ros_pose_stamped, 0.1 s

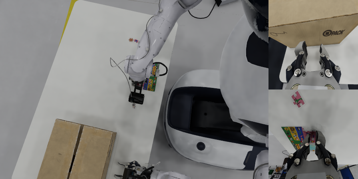R 335 -63 15, -2 -1 -100, 100 -5 -2, 16. L 351 340 113, 92 -5 -38, -10 -99 -11, 41. Camera 310 204 968, 4 -23 -97, -99 -16 0
right_pose: {position: {x: 0.3351, y: -0.0631, z: 0.0152}, orientation: {x: -0.725, y: -0.688, z: 0.013, w: 0.003}}
right_gripper: {position: 0.0165}
left_pose: {position: {x: 0.3513, y: 0.3403, z: 0.1134}, orientation: {x: -0.828, y: 0.073, z: -0.556, w: 0.016}}
left_gripper: {position: 0.0408}

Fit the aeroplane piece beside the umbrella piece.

right_pose: {position: {x: 0.3352, y: -0.0631, z: 0.0152}, orientation: {x: -0.725, y: -0.688, z: 0.014, w: 0.003}}
right_gripper: {position: 0.0306}
left_pose: {position: {x: 0.3511, y: 0.3401, z: 0.1133}, orientation: {x: -0.828, y: 0.073, z: -0.556, w: 0.016}}
left_gripper: {position: 0.0416}
